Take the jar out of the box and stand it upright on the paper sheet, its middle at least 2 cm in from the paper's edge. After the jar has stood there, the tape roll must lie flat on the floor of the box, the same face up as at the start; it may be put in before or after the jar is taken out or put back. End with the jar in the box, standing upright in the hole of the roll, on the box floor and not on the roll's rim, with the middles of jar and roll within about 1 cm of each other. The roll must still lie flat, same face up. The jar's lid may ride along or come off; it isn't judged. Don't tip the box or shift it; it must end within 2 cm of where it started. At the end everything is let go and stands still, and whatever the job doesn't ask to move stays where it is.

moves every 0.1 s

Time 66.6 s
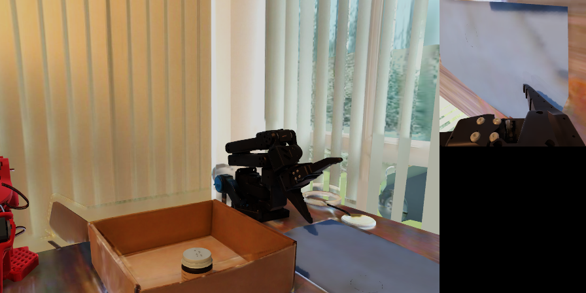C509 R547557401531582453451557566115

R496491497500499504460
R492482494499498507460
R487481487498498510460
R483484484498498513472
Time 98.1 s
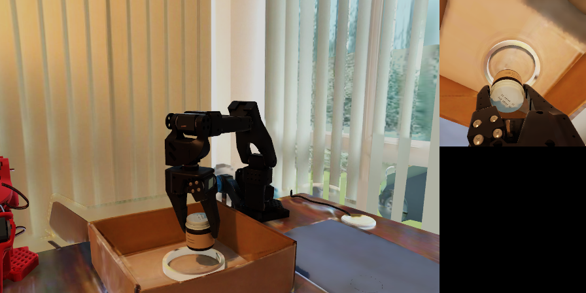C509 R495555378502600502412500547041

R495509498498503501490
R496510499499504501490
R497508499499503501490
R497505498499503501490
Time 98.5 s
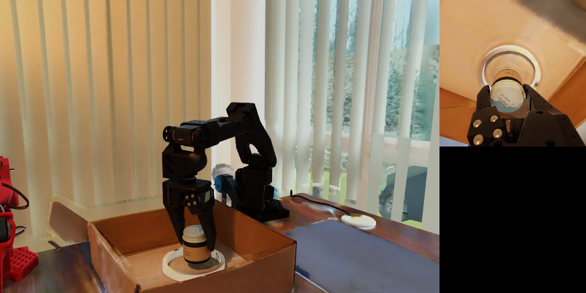C509 R495560378502600503413500550041

R497504499
R496504499499502501490
R496504499498502501490
R497505498499502501490
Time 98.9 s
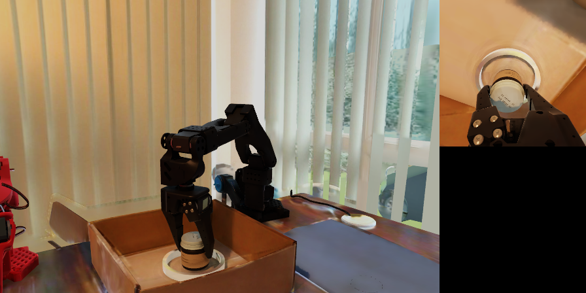C509 R494562378502600502415500552041

R497501498
R497500498
R498500499
hold
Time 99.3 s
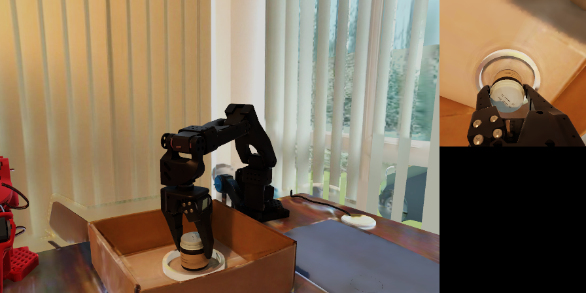C509 R494562377501600502415500552041

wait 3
R498501501500501500514
R498501501500501500512
R497499502499501500510
R497493500
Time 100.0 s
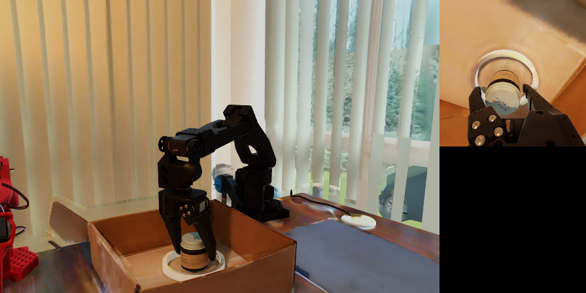C509 R493563378502600503416500554052

R498485499
R500479499498500501500
R499470498494500504500
R500466498492500506500
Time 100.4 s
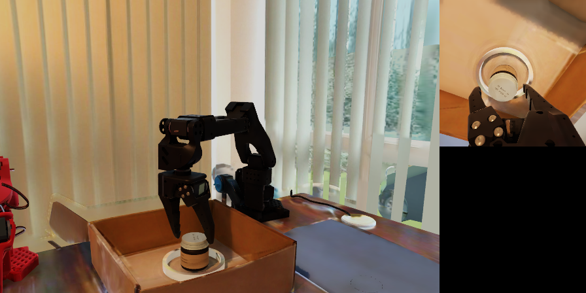C509 R492555378499600498416500555052

R500463498489500508500
R500463499488500509500
R500476499492499506500
R502492501
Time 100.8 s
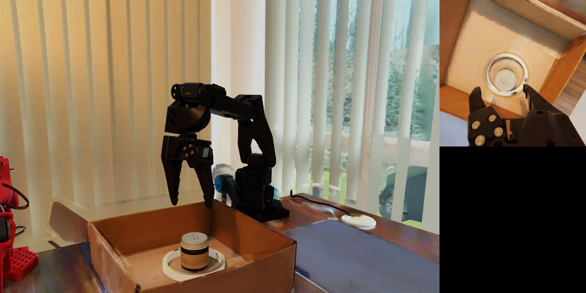C509 R491544377489598484416500555052

R502498501
R501498500
R502498501
R502497501
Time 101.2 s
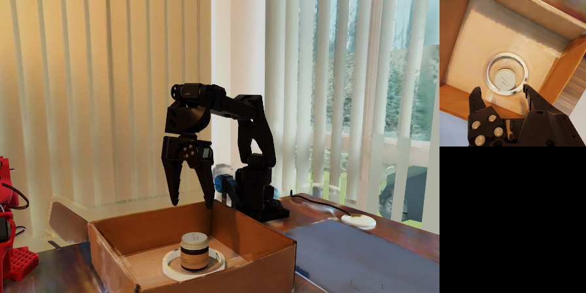C509 R492544377489598485416500555052

R501498501
hold
hold
hold
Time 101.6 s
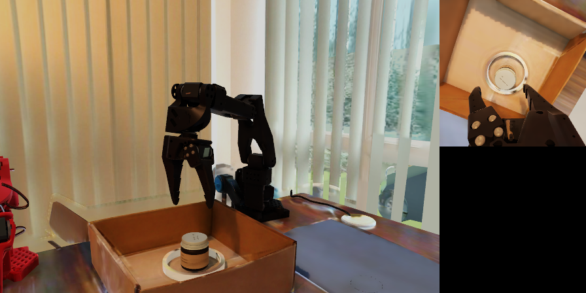C509 R492544377489598485416500555052

hold
hold
hold
hold
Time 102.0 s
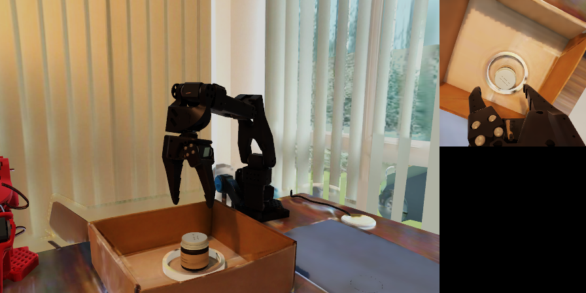C509 R492544377489598485416500555052

hold
hold
hold
hold
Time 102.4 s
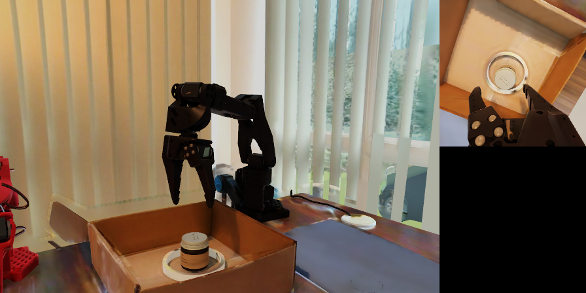C509 R492544377490598485416500555052

hold
hold
hold
hold
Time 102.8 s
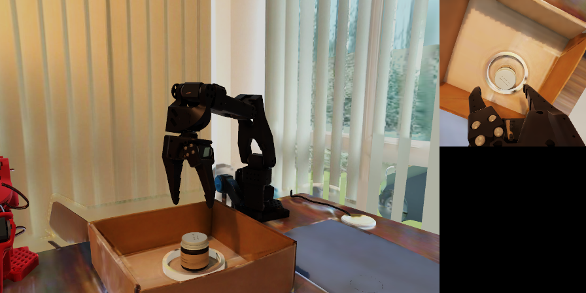C509 R492544377490598485416500555052

done
